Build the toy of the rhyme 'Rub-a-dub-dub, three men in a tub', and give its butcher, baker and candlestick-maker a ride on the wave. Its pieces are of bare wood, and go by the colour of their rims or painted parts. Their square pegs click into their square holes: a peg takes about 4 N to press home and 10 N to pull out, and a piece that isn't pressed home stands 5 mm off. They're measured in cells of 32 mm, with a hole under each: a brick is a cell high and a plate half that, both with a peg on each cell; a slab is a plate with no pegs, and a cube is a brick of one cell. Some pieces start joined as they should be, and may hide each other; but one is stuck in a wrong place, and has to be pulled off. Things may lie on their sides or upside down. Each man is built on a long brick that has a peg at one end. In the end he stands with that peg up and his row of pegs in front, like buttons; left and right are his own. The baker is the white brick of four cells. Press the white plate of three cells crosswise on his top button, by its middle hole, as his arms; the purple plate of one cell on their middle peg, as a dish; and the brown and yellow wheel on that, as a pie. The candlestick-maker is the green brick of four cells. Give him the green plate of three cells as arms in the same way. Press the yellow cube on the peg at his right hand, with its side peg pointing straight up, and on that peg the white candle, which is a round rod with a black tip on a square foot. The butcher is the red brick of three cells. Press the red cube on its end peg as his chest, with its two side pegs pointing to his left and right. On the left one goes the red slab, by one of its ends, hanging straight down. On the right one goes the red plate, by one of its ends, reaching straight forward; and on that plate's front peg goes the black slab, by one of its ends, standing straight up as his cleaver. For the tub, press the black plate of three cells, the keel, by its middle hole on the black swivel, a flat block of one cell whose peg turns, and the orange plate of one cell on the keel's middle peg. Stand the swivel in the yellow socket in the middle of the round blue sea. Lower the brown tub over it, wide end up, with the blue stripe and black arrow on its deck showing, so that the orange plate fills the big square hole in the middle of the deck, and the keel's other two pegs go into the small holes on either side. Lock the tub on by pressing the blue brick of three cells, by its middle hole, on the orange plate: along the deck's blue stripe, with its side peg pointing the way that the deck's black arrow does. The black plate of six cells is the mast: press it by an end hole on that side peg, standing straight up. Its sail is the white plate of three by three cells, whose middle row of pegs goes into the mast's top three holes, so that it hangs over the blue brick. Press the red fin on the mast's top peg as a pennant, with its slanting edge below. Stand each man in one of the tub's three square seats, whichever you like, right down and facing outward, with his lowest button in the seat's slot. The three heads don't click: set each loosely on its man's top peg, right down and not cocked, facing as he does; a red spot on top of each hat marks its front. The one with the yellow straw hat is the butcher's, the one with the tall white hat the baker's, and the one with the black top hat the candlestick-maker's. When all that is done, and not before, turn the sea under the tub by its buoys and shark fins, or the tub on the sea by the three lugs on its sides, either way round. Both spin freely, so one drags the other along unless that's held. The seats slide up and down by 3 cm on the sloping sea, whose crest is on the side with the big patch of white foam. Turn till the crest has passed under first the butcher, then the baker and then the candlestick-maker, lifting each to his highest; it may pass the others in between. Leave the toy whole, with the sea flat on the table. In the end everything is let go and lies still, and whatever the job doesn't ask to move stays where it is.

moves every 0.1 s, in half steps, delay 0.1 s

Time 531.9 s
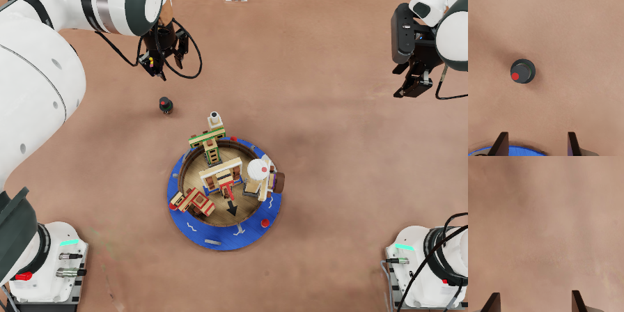C570 R599648349500600500517500599065e625544237 L454664368501600495573503569054e421564261

L416638506510456504500
L436620509510468504500
L452608515510476504500
L464584521510484504500
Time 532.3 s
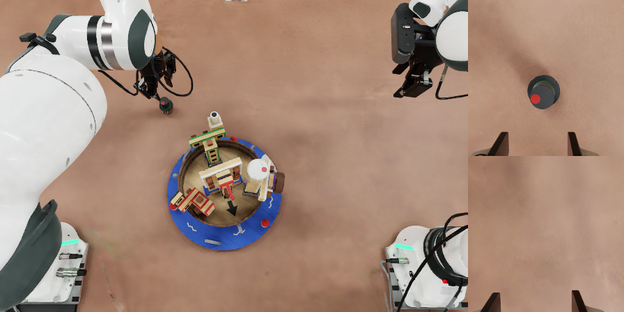C570 R599648349500600500517500599065e625544237 L446682365501600495559503581054e426569259

L473566525508488502500
L475544527508492502500
L477532526508494502500
L479524526508494502500
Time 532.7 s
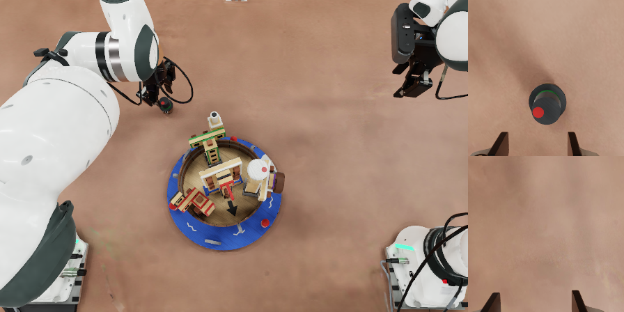C570 R599648349500600500517500599065e625544237 L444689365501600496556503583054e428571260

L480522524508494502500
L480522524508494502500
L480522524508494502500
L480522520508496502500
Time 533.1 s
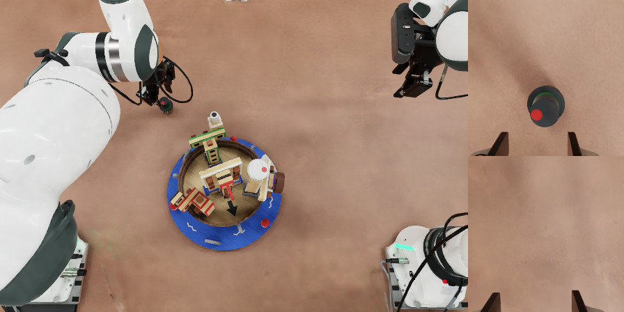C570 R599648349500600500517500599065e625544237 L444689366501600497555502584054e429572260

L484518514
L490510506
L496502502
hold
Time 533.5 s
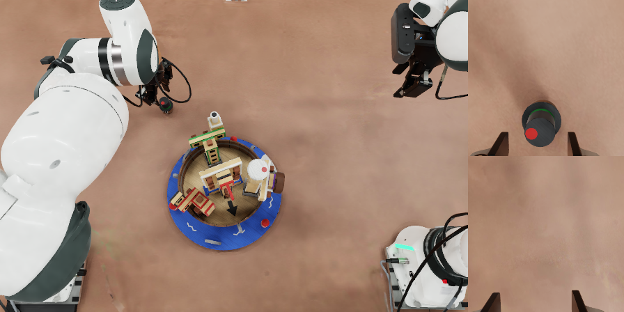C570 R599648349500600500517500599065e625544237 L441692368499600500552500585054e431575260

L504494498
L504494496
L504494496
L504494496
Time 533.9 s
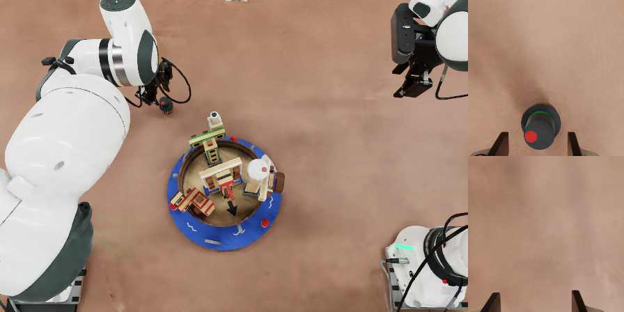C570 R599648349500600500517500599065e625544237 L441692369499600500554500584054e431576260

L504494496
L504494496
L504494494
L506496494
L506496494
L504498494
L502498494
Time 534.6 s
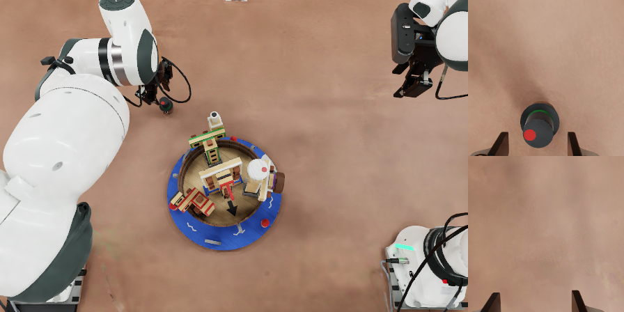C570 R599648349500600500517500599065e625544237 L441692369500600501554500584054e431575260

L500500496
L498500496
L498500496
L498502498
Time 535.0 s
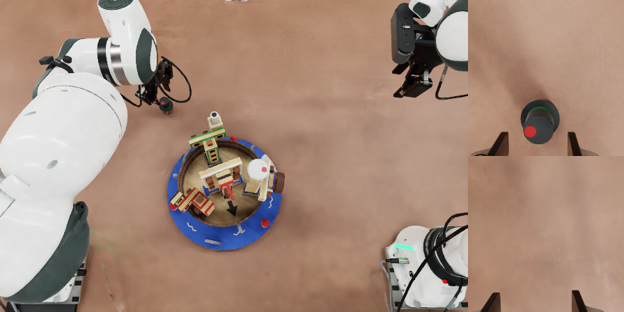C570 R599648349500600500517500599065e625544237 L442691368501600500554500584054e431575260

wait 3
L498504500498496500500
L498508500498490500500
L498516500498480500500
L500522502500470500500
L500534504500470502500
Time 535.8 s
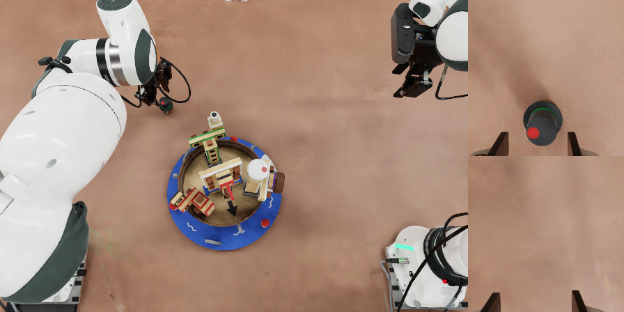C570 R599648349500600500517500599065e625544237 L441692367501600499549500587054e431575260

L500542506500474502500
L498542512502480504500
L494540518502486504500
L490538522504490506500
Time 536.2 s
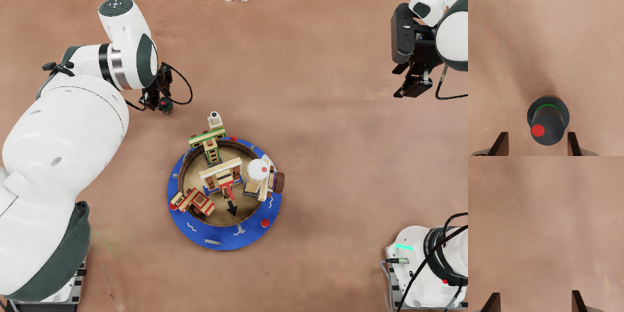C570 R599648349500600500517500599065e625544237 L443695365503600497542501591054e431575261

L490536522506492506500
L492536524506494508500
L492536522506494508500
L492536522506494508500
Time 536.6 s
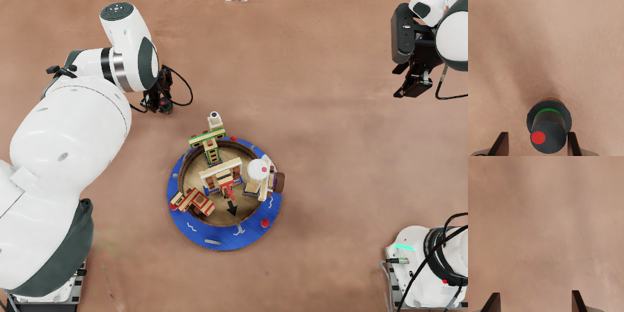C570 R599648349500600500517500599065e625544237 L442698365503600497540502591054e431576262

L492532524506496508500
L493526526506496508500
L493520526506496506500
L495518526506496506500
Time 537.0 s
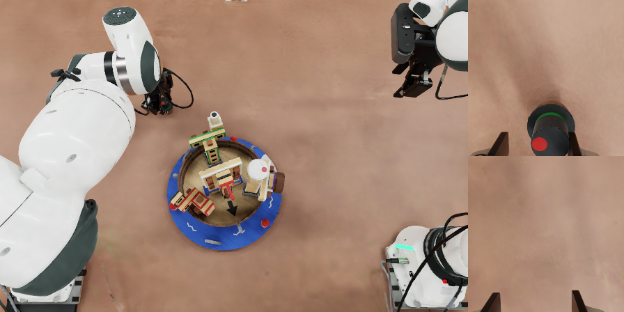C570 R599648349500600500517500599065e625544237 L442701365503600497540502592054e432577262

L495516526506496506500
L494516524506496506500
L496516522504496506500
L498514518504498506500
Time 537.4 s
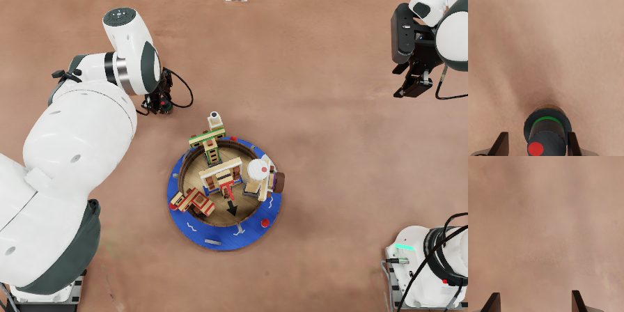C570 R599648349500600500517500599065e625544237 L442701366502600498539501592054e433578263

L500508512
L500502506
hold
L502494498
